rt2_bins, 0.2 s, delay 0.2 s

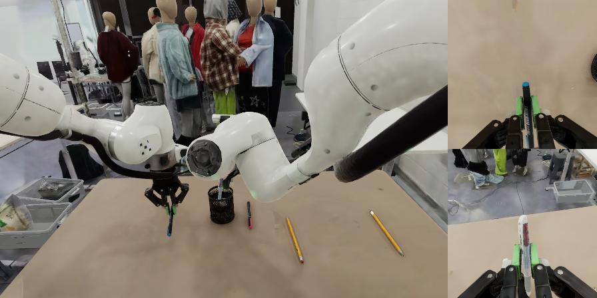R 566 -46 208, 88 -10 -47, -11 -99 1, 10. L 497 146 69, 0 0 -100, 16 -99 0, 9. Camera -148 -82 579, 90 7 -43, 5 -100 -7

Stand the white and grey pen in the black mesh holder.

0 126 130 113 128 128 128 255 128 128 128 128 128 128 254
